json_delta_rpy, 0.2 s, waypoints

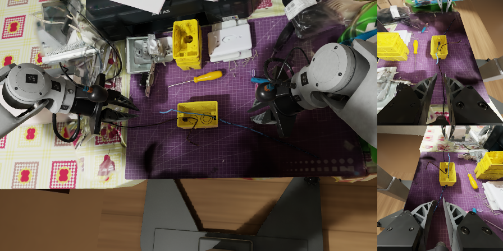R 384 -152 101, -5 64 -77, 100 8 0, 20. L 393 136 98, 3 -64 -76, -100 -6 1, 19. Camera 152 -203 860, 25 24 -94, 7 -97 -23

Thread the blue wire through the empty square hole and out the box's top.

{"done": true}
